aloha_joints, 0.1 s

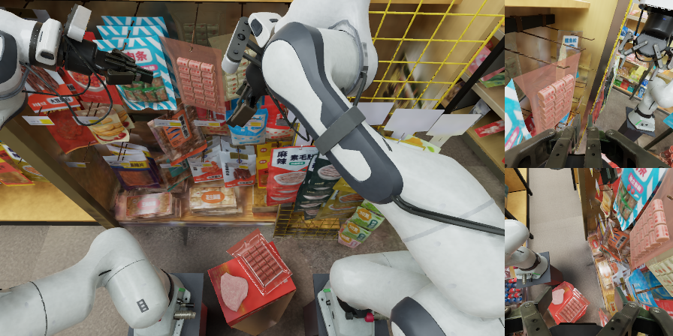R joints 5 -33 21 -112 35 99 -53, 319 54 1154, 10 49 -87, 98 -20 0, 88. L joints -52 -50 52 -117 -22 98 62, 415 269 1160, 9 -87 -48, -95 -22 23, 14. Camera -152 18 1682, 51 -1 -86, 0 -100 1
[-0.906, -0.867, 0.906, -2.050, -0.386, 1.707, 1.089, 0.16, 0.089, -0.569, 0.371, -1.956, 0.609, 1.729, -0.928, 1.00]

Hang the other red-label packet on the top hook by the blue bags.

[-0.830, -0.944, 0.920, -2.169, -0.408, 1.628, 1.052, 0.17, 0.089, -0.569, 0.371, -1.956, 0.609, 1.729, -0.928, 1.00]
